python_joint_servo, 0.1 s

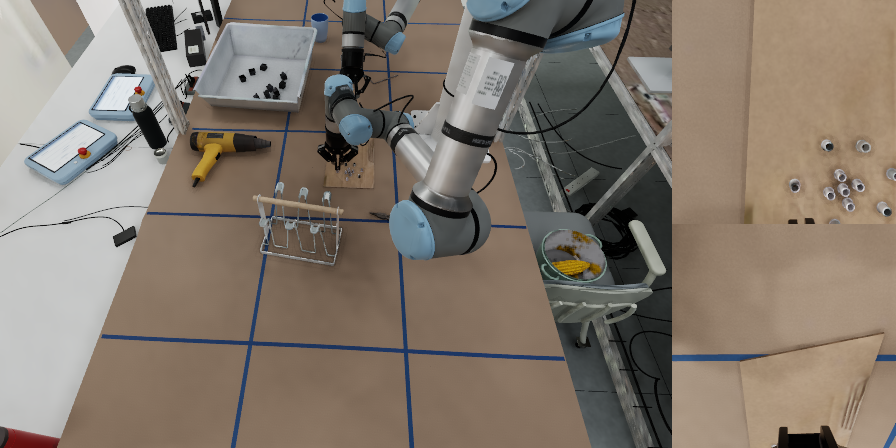R joints 27 -64 97 -46 115 175, 361 -32 119, 1 57 -82, -100 2 0, 27. L joints -32 -114 -103 -96 -112 23, 399 218 57, 0 -2 -100, -100 2 0, 8. Camera 377 1111 1000, 2 -57 -82, -100 -3 0
right.servo_j([0.474, -1.110, 1.697, -0.806, 2.009, 3.062])
right.gripper.move(0.027)
left.servo_j([-0.554, -1.988, -1.792, -1.681, -1.954, 0.407])
left.gripper.move(0.008)

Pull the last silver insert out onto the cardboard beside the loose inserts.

right.servo_j([0.471, -1.106, 1.706, -0.833, 2.017, 3.054])
right.gripper.move(0.000)
left.servo_j([-0.534, -1.986, -1.724, -1.743, -1.936, 0.390])
left.gripper.move(0.000)
